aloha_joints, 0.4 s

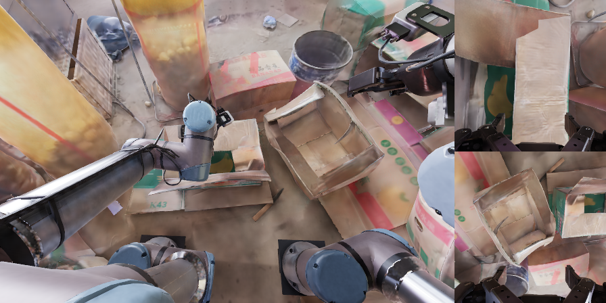R joints -71 -54 -111 -77 83 16, 375 -297 622, 48 3 -87, -3 100 2, 88. L joints -95 -90 -136 -24 94 80, 442 92 288, 34 3 -94, 94 10 34, 88. Camera 72 -2 938, 43 3 -90, 3 -100 -2
[-1.662, -1.579, -2.380, -0.413, 1.645, 1.398, 1.00, -1.240, -0.940, -1.944, -1.348, 1.445, 0.288, 1.00]

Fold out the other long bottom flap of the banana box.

[-1.661, -1.822, -2.415, -0.135, 1.644, 1.400, 1.00, -1.240, -0.940, -1.944, -1.348, 1.445, 0.288, 1.00]
